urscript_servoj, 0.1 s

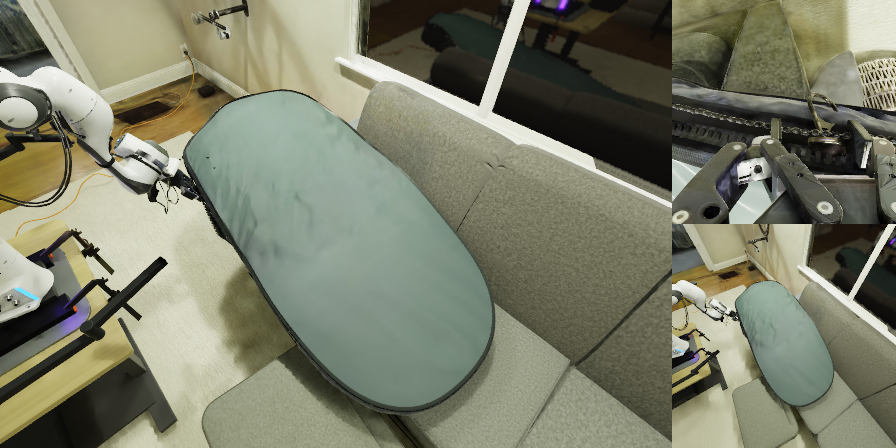R joints 6 40 0 -117 -100 166 118, 597 90 233, 43 -18 -88, 27 96 -7, 56. Camera 340 -1025 1233, 43 48 -76, 74 -67 0
servoj([0.1053, 0.6970, 0.0019, -2.0336, -1.7523, 2.9002, 2.0523])
rq_move(94)

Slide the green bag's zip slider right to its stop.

servoj([0.0261, 0.7188, -0.0223, -2.0218, -1.9314, 2.9535, 2.1675])
rq_move(96)
